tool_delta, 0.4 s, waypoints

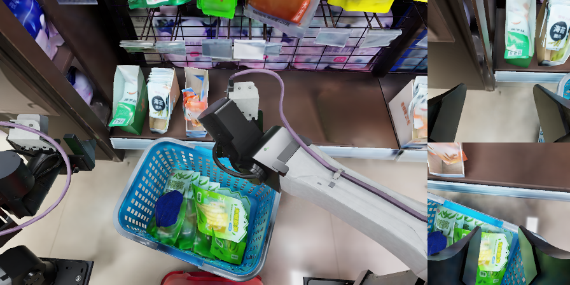R 38 537 283, -3 68 73, 100 0 4, 47. L -351 517 275, 3 27 96, 100 0 -3, 85. Camera 710, -3 89 46, 100 3 0

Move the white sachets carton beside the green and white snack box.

R517511485503506503499 L500500500500500500501
